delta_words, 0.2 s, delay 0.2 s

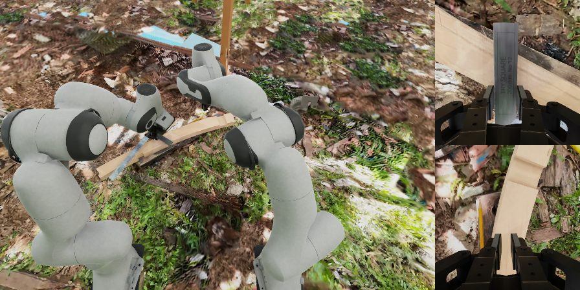R -39 923 820, 0 100 0, 59 0 -81, 12. L -257 994 703, -6 99 9, -52 5 -86, 24. Camera 1140, 2 84 55, 100 -2 0

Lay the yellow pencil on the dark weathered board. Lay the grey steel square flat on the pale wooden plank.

R right 0 tipaway 0 open 1 L down 14 away 1 tipaway 0 close 24
